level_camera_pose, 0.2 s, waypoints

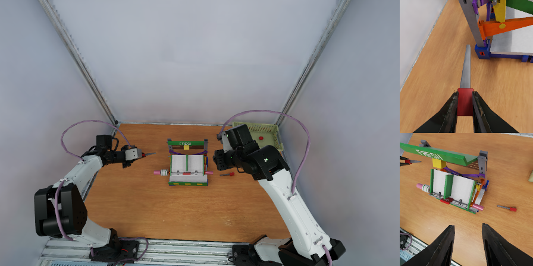R 73 555 329, -37 79 49, 91 21 35, 32. L -299 736 451, 68 59 43, 24 38 -89, 16. Camera 895, 0 77 63, 100 0 0
R518639332463579549591521535032 L425684363568559543524538411016

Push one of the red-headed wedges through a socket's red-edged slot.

R507636318452569555583515554032 L429661358578539548509570429000
